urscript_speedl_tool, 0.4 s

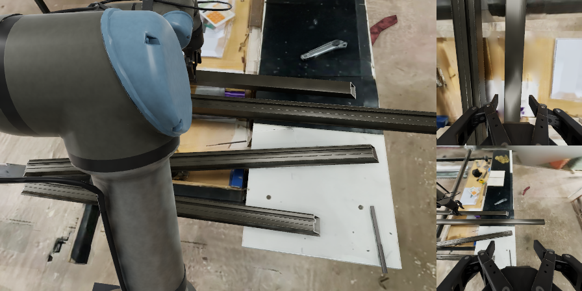R 343 308 260, 6 85 52, 99 0 -12, 88. L -113 709 623, 0 100 0, 15 0 99, 71. Camera 809, -6 89 46, 100 6 0

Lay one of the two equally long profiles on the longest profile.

speedl(in_tool([0.000, 0.000, 0.000, 0.00, 0.00, 0.00]), a=5) # right
rq_move(0) # right
speedl(in_tool([0.000, -0.001, 0.041, 0.01, 0.00, 0.00]), a=5) # left
rq_move(76) # left
